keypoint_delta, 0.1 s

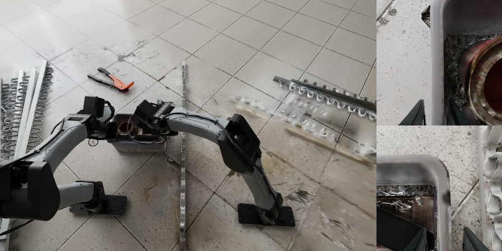R -83 736 480, -1 87 50, 100 1 1, 33. L -314 740 456, 0 91 42, 100 0 0, 22. Camera 828, 1 83 56, 100 -1 0

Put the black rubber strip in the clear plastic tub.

R501504501504500498495500499 L500501501496500500505500500
